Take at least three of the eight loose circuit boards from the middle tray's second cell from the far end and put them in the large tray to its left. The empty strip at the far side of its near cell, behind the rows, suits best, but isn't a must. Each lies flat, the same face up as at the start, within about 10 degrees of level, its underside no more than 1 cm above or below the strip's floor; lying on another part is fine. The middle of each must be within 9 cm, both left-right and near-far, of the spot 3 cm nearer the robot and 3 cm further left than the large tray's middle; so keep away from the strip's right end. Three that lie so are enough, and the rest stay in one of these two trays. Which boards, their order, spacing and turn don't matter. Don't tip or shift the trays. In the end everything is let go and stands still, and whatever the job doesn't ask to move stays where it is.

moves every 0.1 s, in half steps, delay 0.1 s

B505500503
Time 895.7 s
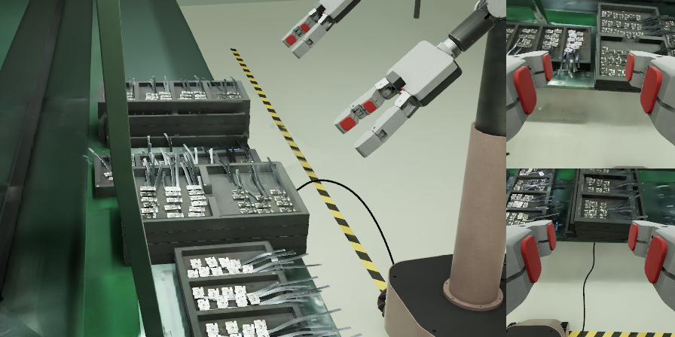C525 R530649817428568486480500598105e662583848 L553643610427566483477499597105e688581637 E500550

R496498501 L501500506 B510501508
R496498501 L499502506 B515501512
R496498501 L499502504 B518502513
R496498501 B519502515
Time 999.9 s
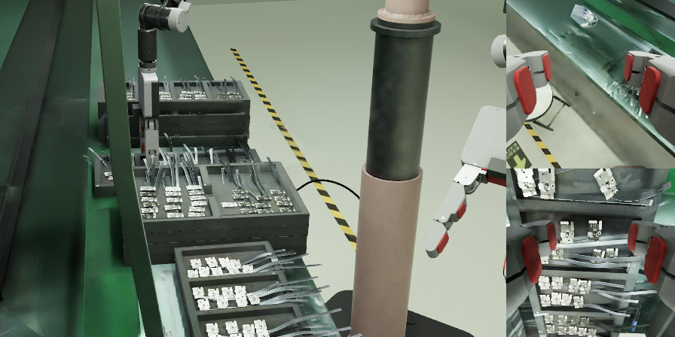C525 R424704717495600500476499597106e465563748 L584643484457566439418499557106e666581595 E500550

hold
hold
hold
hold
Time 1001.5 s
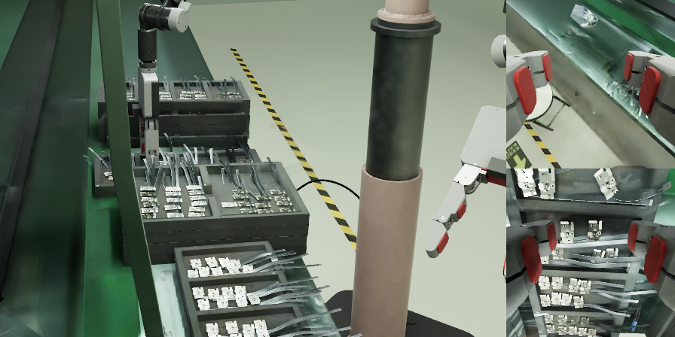C525 R424704717495600500476499597106e465563748 L584643484457566439418499557106e666581595 E500550

hold
hold
hold
hold
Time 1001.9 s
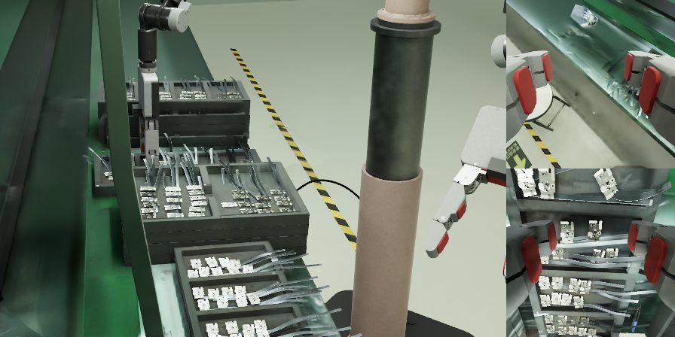C525 R424704717495600500476499597106e465563748 L584643484457566439418499557106e666581595 E500550

hold
hold
hold
R501500504498500501460
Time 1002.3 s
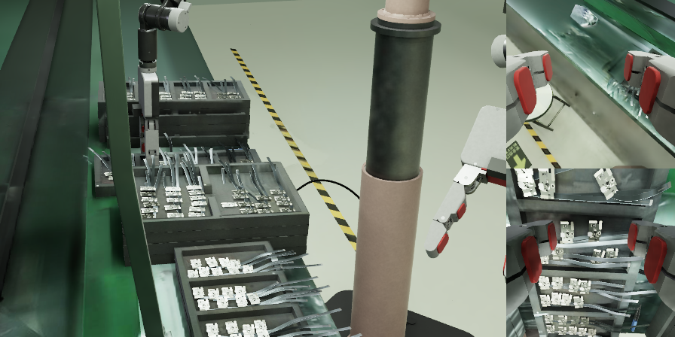C525 R424704717495600500476499597106e466564748 L584643484457566439418499557106e666581595 E500550

R501502512498502501460
R501506512498502501468
R501506504500502500465
R501506502
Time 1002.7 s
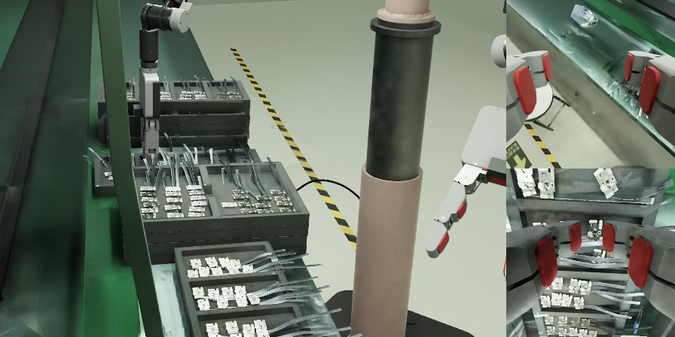C525 R424704717494600498477500597029e466564749 L584643484457566439418499557106e666581595 E500550

R499506498500500500508
R500510500
R500512500
R500514500
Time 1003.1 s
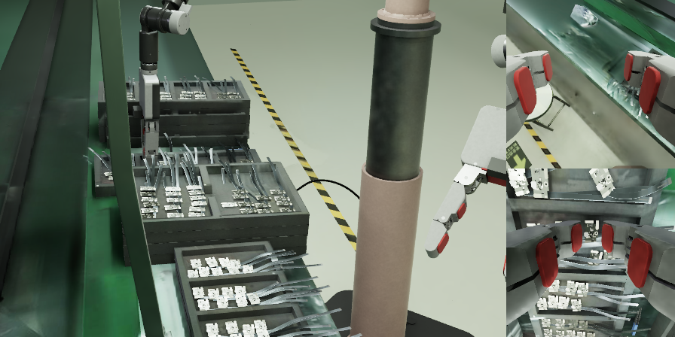C525 R424706718494600499477500597033e466564748 L584643484457566439418499557106e666581595 E500550

R500516500
R500516500
R500516500
R502512499
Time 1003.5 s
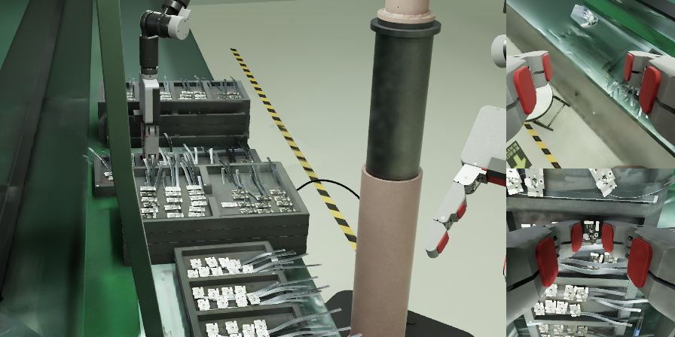C525 R424709718494600499477500597033e466565745 L584643484457566439418499557106e666581595 E500550

R502508499
R500506500
R500504500
R500504500500500500495
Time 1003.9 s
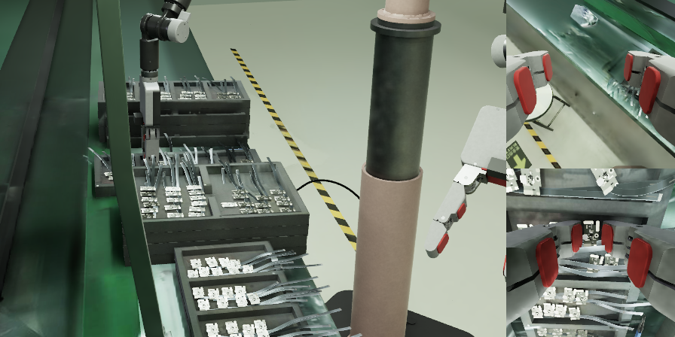C525 R424711718494600499477500597032e466566744 L584643484457566439418499557106e666581595 E500550

hold
R500502500
hold
R500502500
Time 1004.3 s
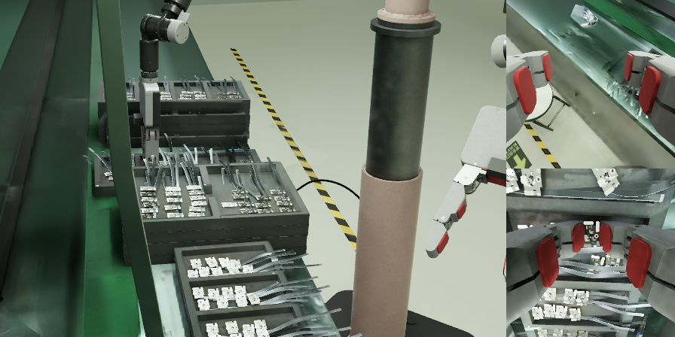C525 R424711718494600499477500597025e466566743 L584643484457566439418499557106e666581595 E500550

hold
R502502499500500500495
R500502500500500500495
R500502500500500500496
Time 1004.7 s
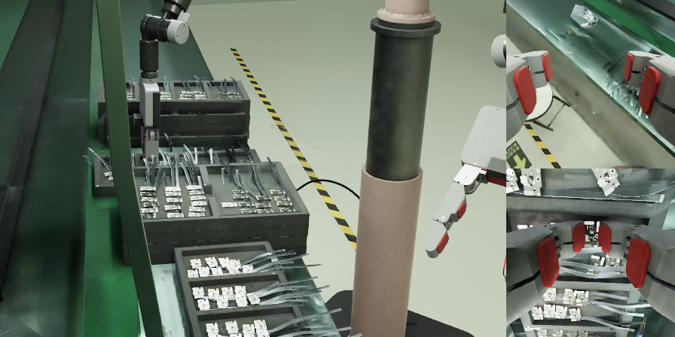C525 R424712718494600499477500597021e466566743 L584643484457566439418499557106e666581595 E500550

hold
hold
hold
hold
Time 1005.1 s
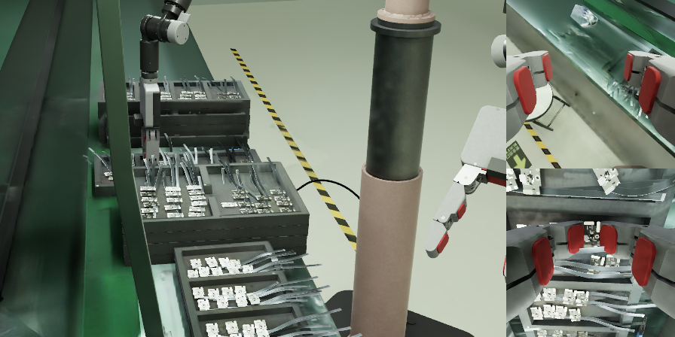C525 R424712718494600499477500597017e466567743 L584643484457566439418499557106e666581595 E500550

hold
hold
hold
hold
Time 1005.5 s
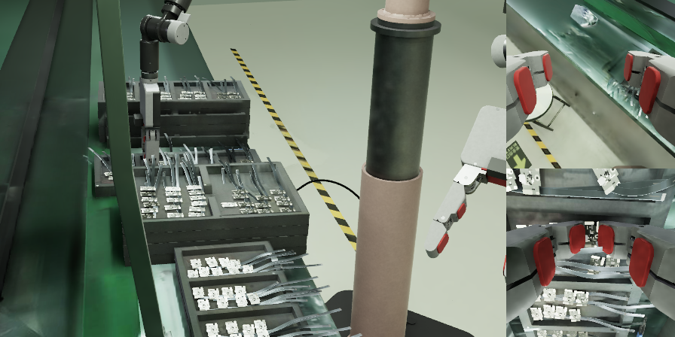C525 R424712718494600499477500597017e466567743 L584643484457566439418499557106e666581595 E500550

hold
hold
hold
hold
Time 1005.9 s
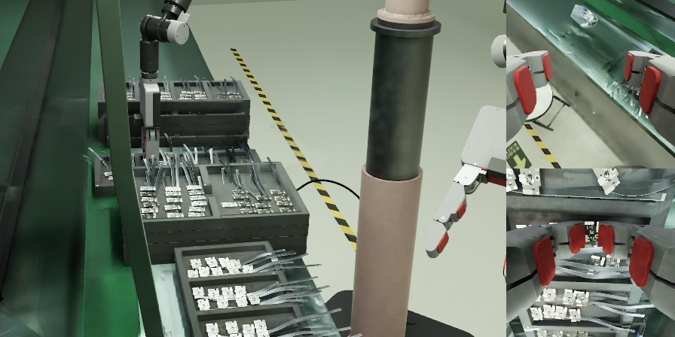C525 R424712718494600499477500597017e466567743 L584643484457566439418499557106e666581595 E500550

hold
hold
hold
hold
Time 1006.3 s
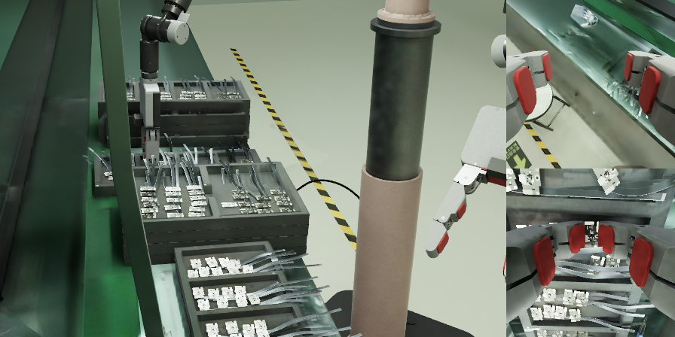C525 R424712718494600499477500597017e466567743 L584643484457566439418499557106e666581595 E500550

hold
hold
hold
hold
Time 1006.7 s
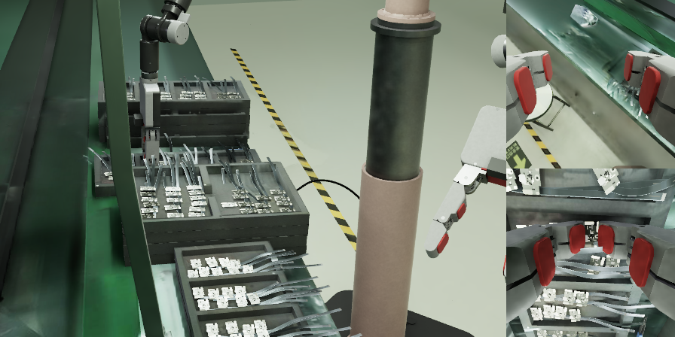C525 R424712718494600499477500597017e466567743 L584643484457566439418499557106e666581595 E500550

hold
hold
hold
hold
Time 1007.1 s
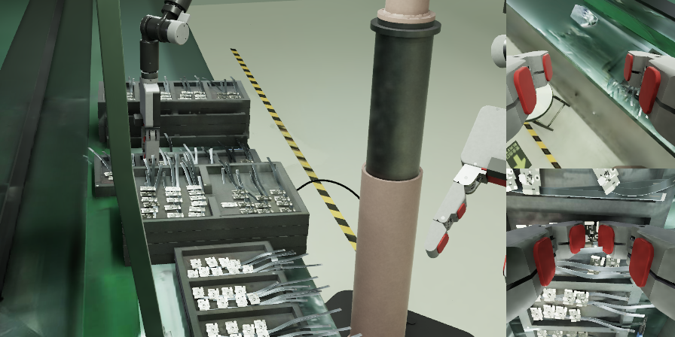C525 R424712718494600499477500597017e466567743 L584643484457566439418499557106e666581595 E500550

hold
hold
hold
hold
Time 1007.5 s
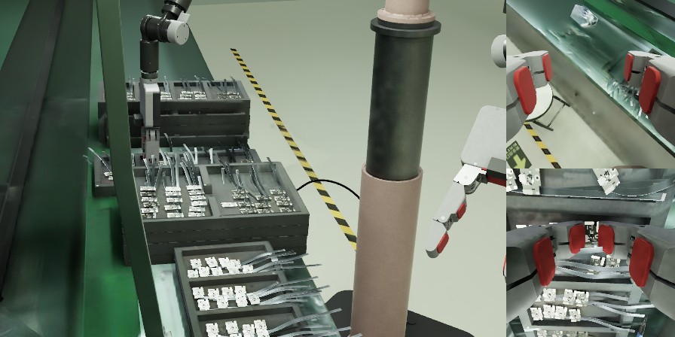C525 R424712718494600499477500597017e466567743 L584643484457566439418499557106e666581595 E500550

hold
hold
hold
hold
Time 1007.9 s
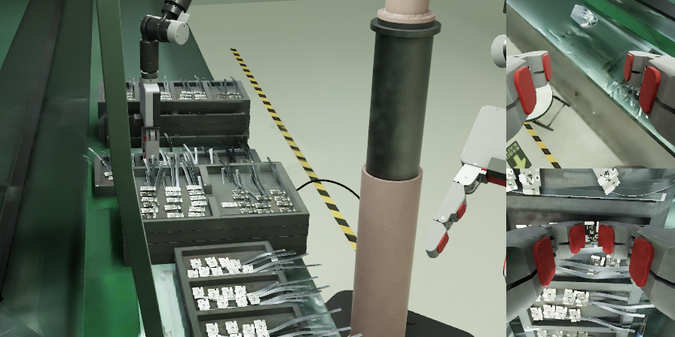C525 R424712718494600499477500597017e466567743 L584643484457566439418499557106e666581595 E500550

hold
hold
hold
hold
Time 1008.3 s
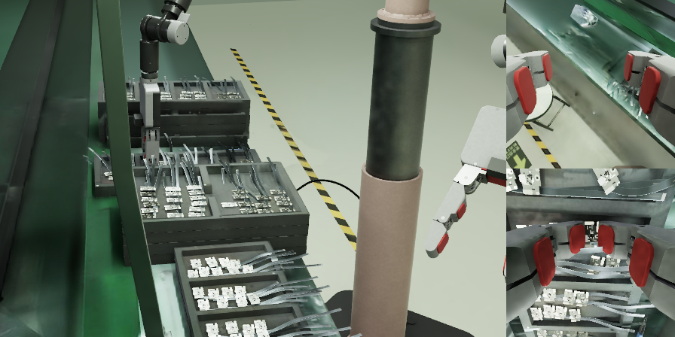C525 R424712718494600499477500597017e466567743 L584643484457566439418499557106e666581595 E500550

hold
hold
hold
hold
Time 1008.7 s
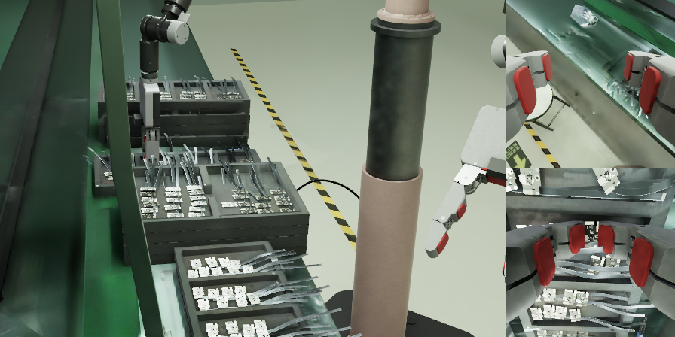C525 R424712718494600499477500597017e466567743 L584643484457566439418499557106e666581595 E500550

hold
hold
hold
hold
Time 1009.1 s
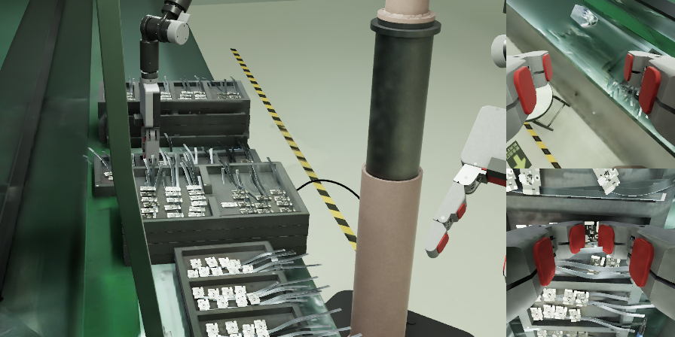C525 R424712718494600499477500597017e466567743 L584643484457566439418499557106e666581595 E500550

R500500500
R500498500
R500496500
R500494500
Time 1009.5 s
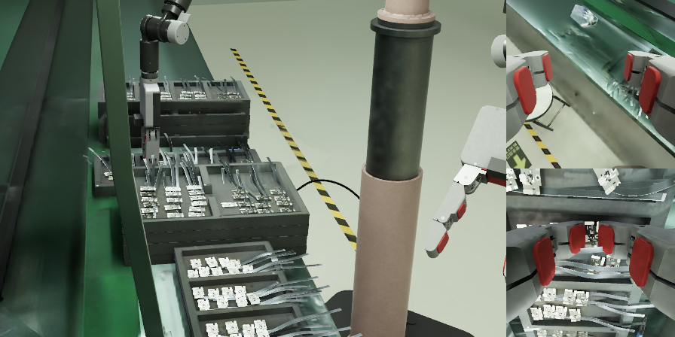C525 R424712718495600499477500597017e466567743 L584643484457566439418499557106e666581595 E500550

R501494502
R500488503
R498482501
R500476500
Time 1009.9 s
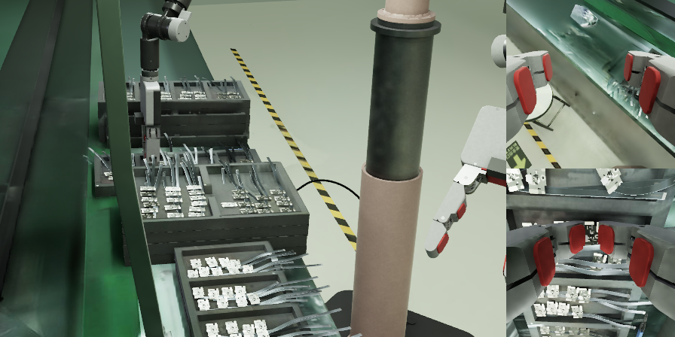C525 R425710717495600498477500597017e467566745 L584643484457566439418499557106e666581595 E500550

R500474500
R500478503
R500490503
hold
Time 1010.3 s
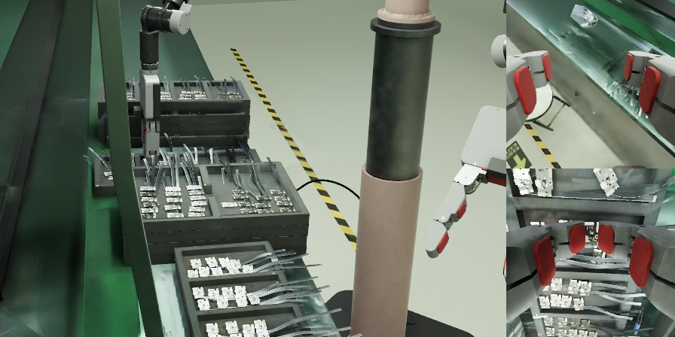C525 R425705717495600498477500597017e466564749 L584643484457566439418499557106e666581595 E500550

hold
hold
hold
hold
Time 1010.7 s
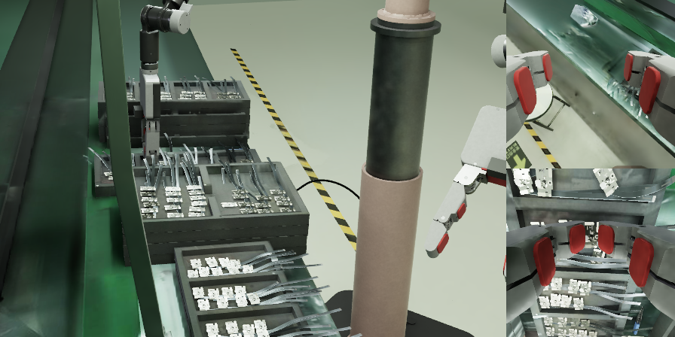C525 R425705717495600498477500597017e466564749 L584643484457566439418499557106e666581595 E500550

hold
hold
hold
hold
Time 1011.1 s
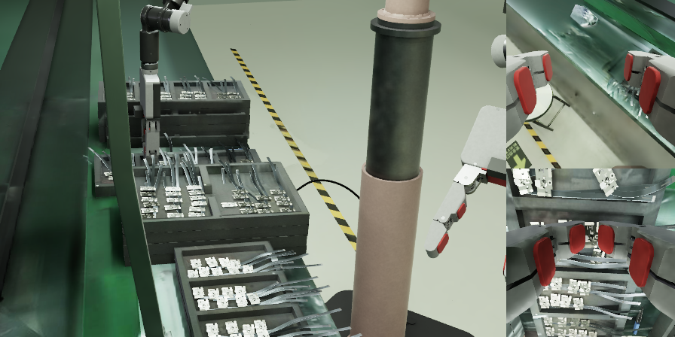C525 R425705717495600498477500597017e466564749 L584643484457566439418499557106e666581595 E500550

hold
hold
hold
hold
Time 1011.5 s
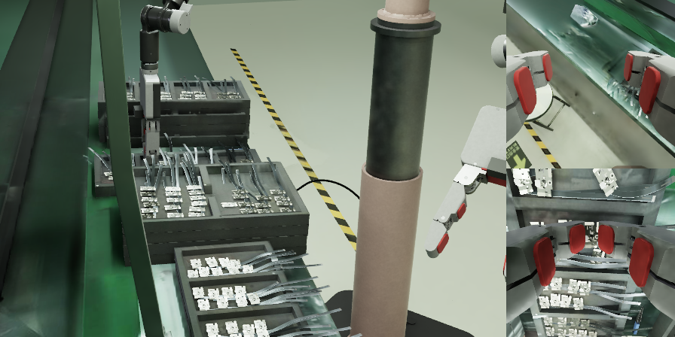C525 R425705717495600498477500597017e466564749 L584643484457566439418499557106e666581595 E500550

hold
hold
hold
hold
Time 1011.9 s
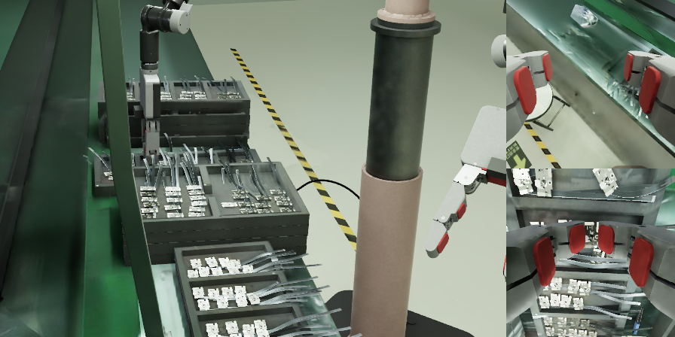C525 R425705717495600498477500597017e466564749 L584643484457566439418499557106e666581595 E500550

hold
hold
hold
hold
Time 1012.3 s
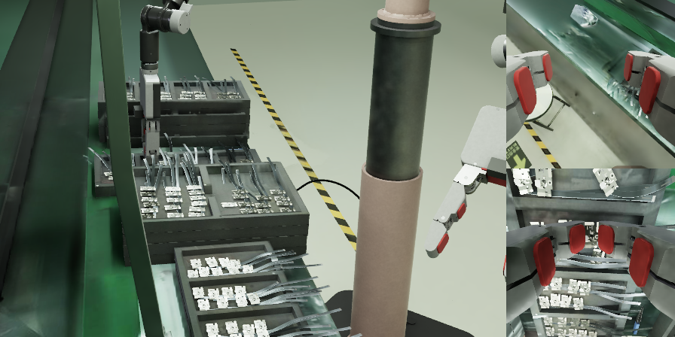C525 R425705717495600498477500597017e466564749 L584643484457566439418499557106e666581595 E500550

hold
hold
hold
hold
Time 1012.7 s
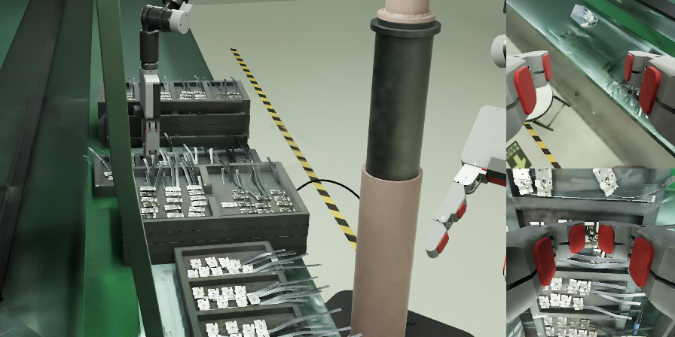C525 R425705717495600498477500597017e466564749 L584643484457566439418499557106e666581595 E500550

hold
hold
hold
hold
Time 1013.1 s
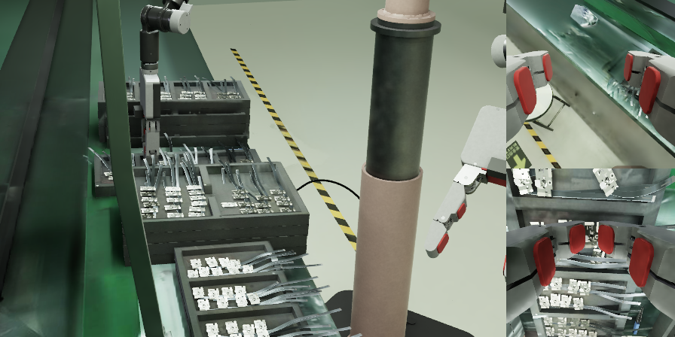C525 R425705717495600498477500597017e466564749 L584643484457566439418499557106e666581595 E500550

hold
hold
hold
hold
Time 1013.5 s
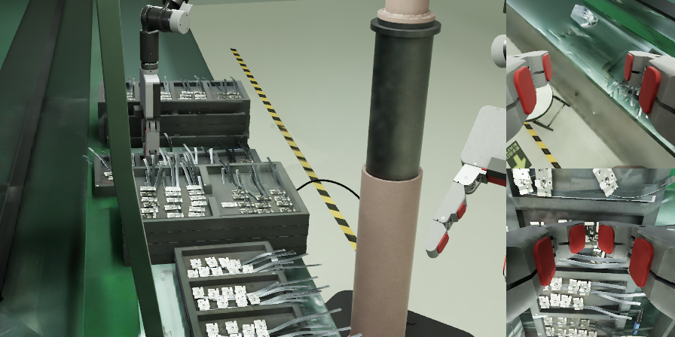C525 R425705717495600498477500597017e466564749 L584643484457566439418499557106e666581595 E500550

hold
hold
hold
hold
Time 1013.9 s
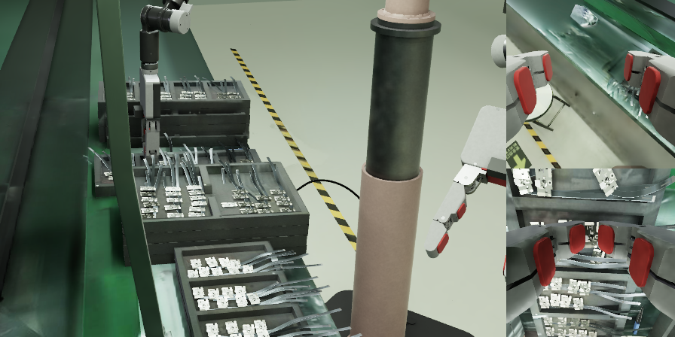C525 R425705717495600498477500597017e466564749 L584643484457566439418499557106e666581595 E500550

hold
hold
hold
hold
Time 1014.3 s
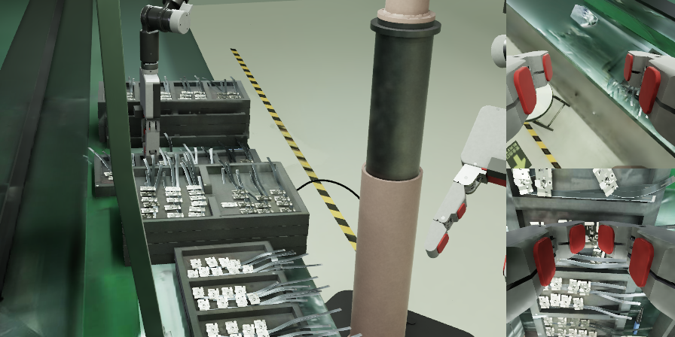C525 R425705717495600498477500597017e466564749 L584643484457566439418499557106e666581595 E500550

hold
R507500493e504504502
R527498476500496497500e510510498
R551494455500492493500e520518493
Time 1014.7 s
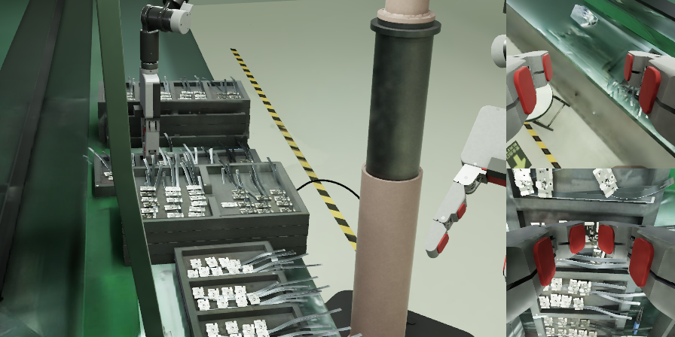C525 R426705716495600499477500597017e467565749 L584643484457566439418499557106e666581595 E500550

R568486433499490491500e528526488
R572474418497490492500e536530485
R570462415497490495500e543534482
R559450417496492498500e549536476
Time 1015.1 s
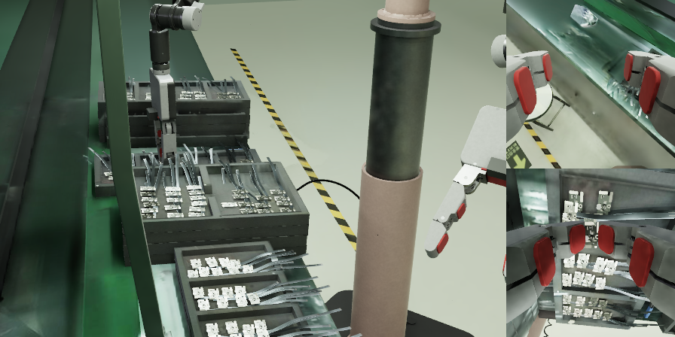C525 R440701703501600499470501595017e473570746 L584643484457566439418499557106e666581595 E500550

R546440426e551534472
R533430438500502503500e550532467
R522426455500506507500e550528467
R515428470499510506500e548524471
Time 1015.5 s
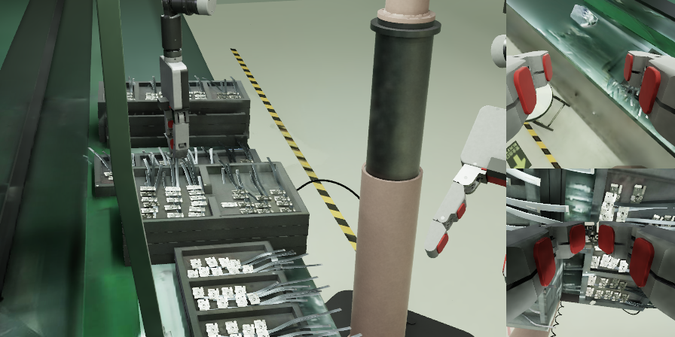C525 R448687690499600499468501595017e484577740 L584643484457566439418499557106e666581595 E500550

R511434485501512504500e543518470
R508444494501512504500e536514475
R509458499500510503500e529510482
R506476501498508501500e518506490
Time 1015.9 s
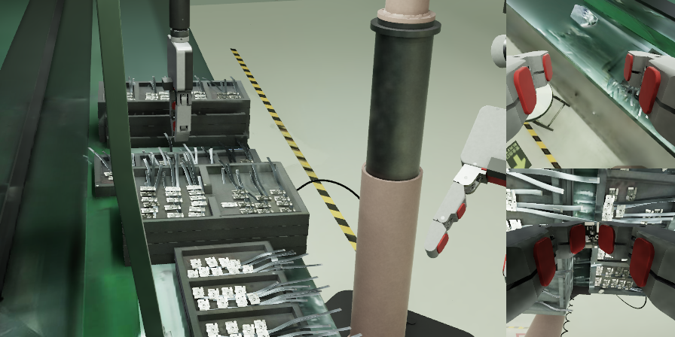C525 R451674688496600500476499597017e492580735 L584643484457566439418499557106e666581595 E500550

R502492499e507502495
hold
hold
hold
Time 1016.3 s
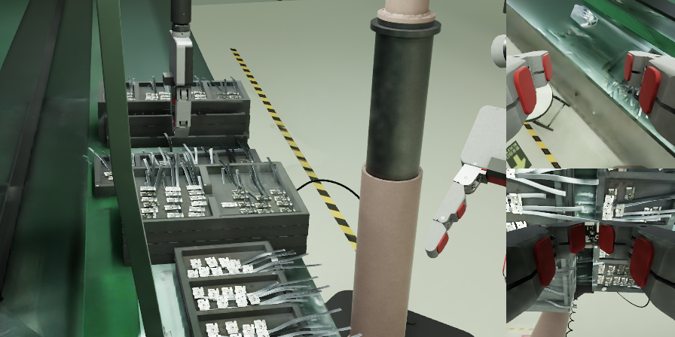C525 R451672688495600499479500598017e494581734 L584643484457566439418499557106e666581595 E500550

hold
hold
hold
hold
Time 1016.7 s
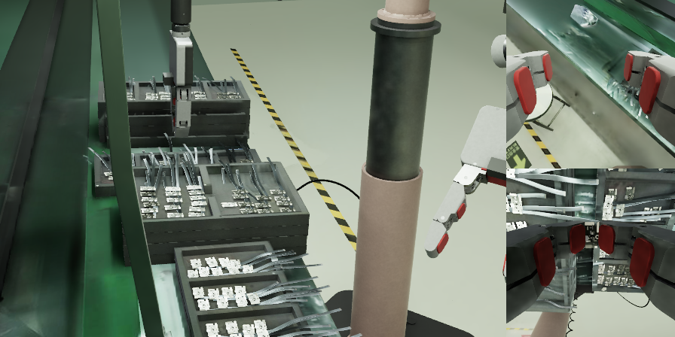C525 R451672688495600499479500598017e494581734 L584643484457566439418499557106e666581595 E500550

hold
hold
hold
hold
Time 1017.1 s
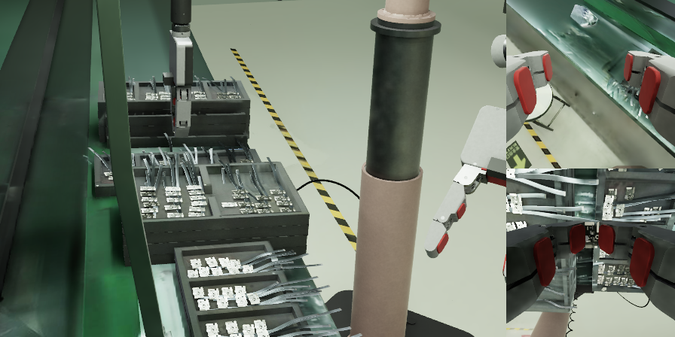C525 R451672688495600499479500598017e494581734 L584643484457566439418499557106e666581595 E500550

hold
hold
hold
hold
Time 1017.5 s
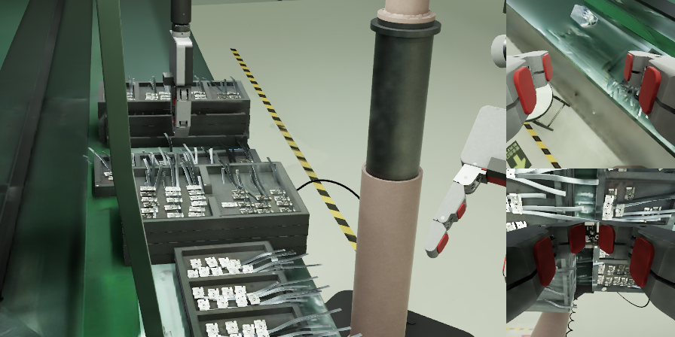C525 R451672688495600499479500598017e494581734 L584643484457566439418499557106e666581595 E500550

hold
hold
hold
hold
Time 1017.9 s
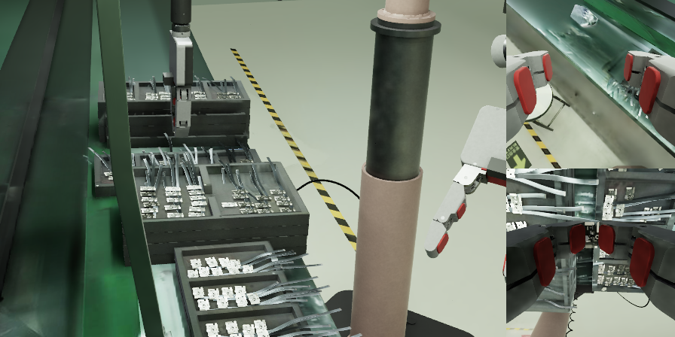C525 R451672688495600499479500598017e494581734 L584643484457566439418499557106e666581595 E500550

hold
hold
hold
hold
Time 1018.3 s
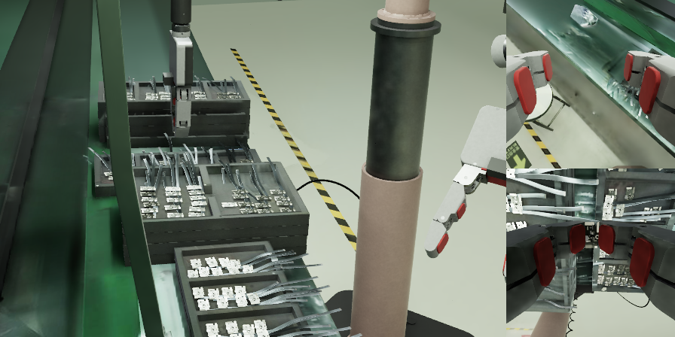C525 R451672688495600499479500598017e494581734 L584643484457566439418499557106e666581595 E500550

hold
hold
hold
hold
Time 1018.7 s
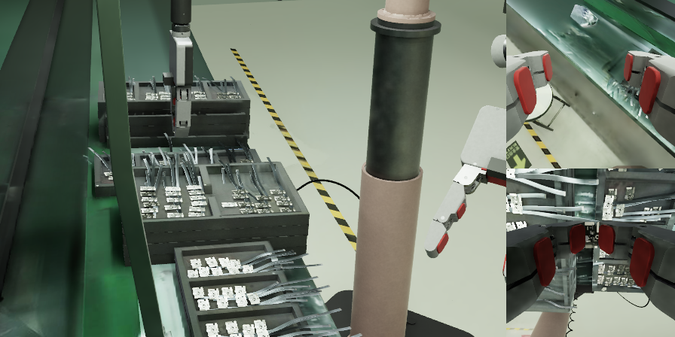C525 R451672688495600499479500598017e494581734 L584643484457566439418499557106e666581595 E500550

hold
hold
hold
hold
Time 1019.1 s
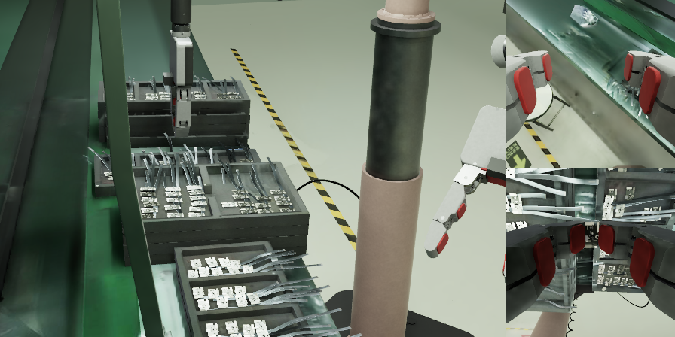C525 R451672688495600499479500598017e494581734 L584643484457566439418499557106e666581595 E500550

hold
hold
hold
hold
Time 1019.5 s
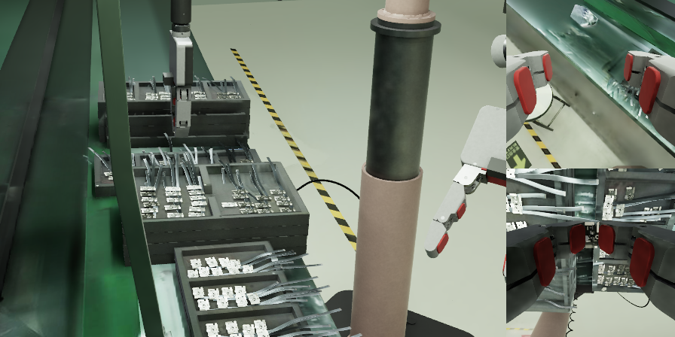C525 R451672688495600499479500598017e494581734 L584643484457566439418499557106e666581595 E500550

hold
hold
hold
hold
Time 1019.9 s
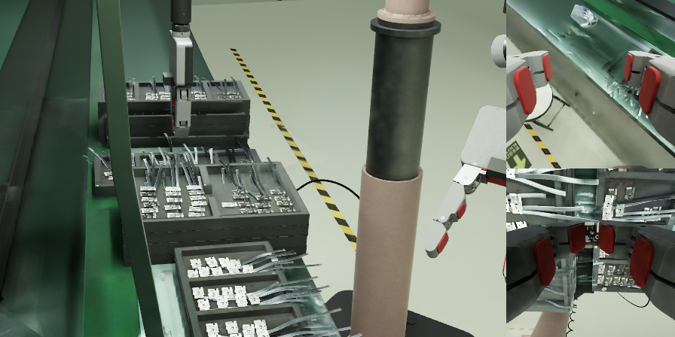C525 R451672688495600499479500598017e494581734 L584643484457566439418499557106e666581595 E500550

hold
hold
hold
hold
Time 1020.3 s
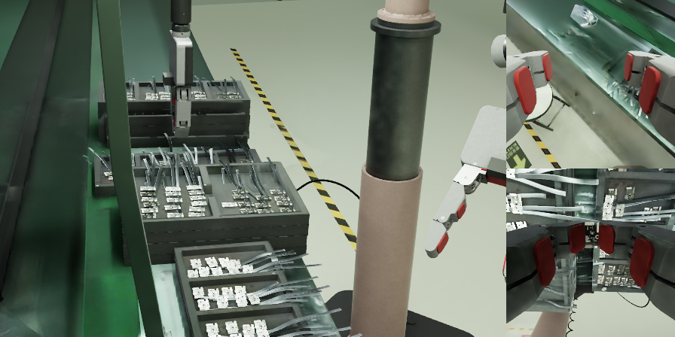C525 R451672688495600499479500598017e494581734 L584643484457566439418499557106e666581595 E500550

R508504490e498500494
R525514463499500496500e493502480
R548526430499500491500e490502461
R567530400499500491500e488502445
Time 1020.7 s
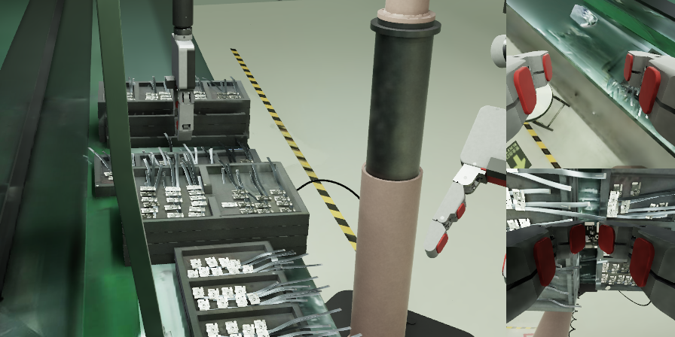C525 R454674683497600499480500598017e493581731 L583643484457566439418499557106e666581595 E500550

R580532388500500493500e487500436
R583528385e487496429
R580522391e489492425
R569516400501496502500e489488425
